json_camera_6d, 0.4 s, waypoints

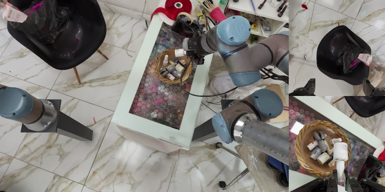R 201 -191 805, -13 -5 99, -8 -99 -6, 14. L -554 -392 627, -2 -18 98, -100 -1 -2, 88. Camera 897, 1 -33 -95
{"right": {"position": [0.201, -0.191, 0.805], "rotation": [-0.988, 0.092, -0.123, -0.084, -0.994, -0.063], "gripper": 0.014}, "left": {"position": [-0.554, -0.392, 0.627], "rotation": [-0.016, 0.983, 0.183, -1.000, -0.012, -0.025], "gripper": 0.088}}

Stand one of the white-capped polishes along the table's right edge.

{"right": {"position": [0.246, -0.121, 0.791], "rotation": [-0.756, 0.564, 0.332, -0.645, -0.727, -0.235], "gripper": 0.000}, "left": {"position": [-0.554, -0.392, 0.627], "rotation": [-0.016, 0.983, 0.183, -1.000, -0.012, -0.025], "gripper": 0.088}}
